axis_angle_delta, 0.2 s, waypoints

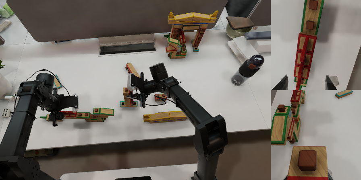R 407 -8 157, 6 86 -50, 100 -7 0, 31. L 340 301 151, 5 -4 -100, -99 -11 -4, 43. Camera 39 -28 903, 46 -1 -89, -7 -100 -2

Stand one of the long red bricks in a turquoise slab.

right position: 0.2 -0.2 -1.2; gripper: 2.0
left rotation: -0.25 -0.71 0.66 0.3; gripper: 4.5
